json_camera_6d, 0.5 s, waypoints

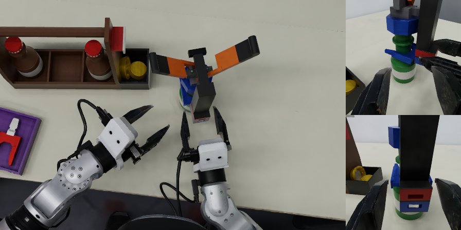R 51 -1 903, -17 -95 24, 99 -15 8, 51. L -30 8 875, 75 -56 35, 64 74 -19, 43. Camera 967, 0 -25 -97
{"right": {"position": [0.051, -0.001, 0.903], "rotation": [0.034, -0.253, -0.967, 0.985, -0.154, 0.075], "gripper": 0.051}, "left": {"position": [-0.030, 0.008, 0.875], "rotation": [0.152, -0.371, -0.916, 0.643, 0.741, -0.193], "gripper": 0.043}}

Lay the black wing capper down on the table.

{"right": {"position": [0.052, -0.009, 0.908], "rotation": [0.035, -0.260, -0.965, 0.985, -0.152, 0.077], "gripper": 0.000}, "left": {"position": [-0.030, 0.008, 0.875], "rotation": [0.153, -0.371, -0.916, 0.643, 0.741, -0.193], "gripper": 0.043}}
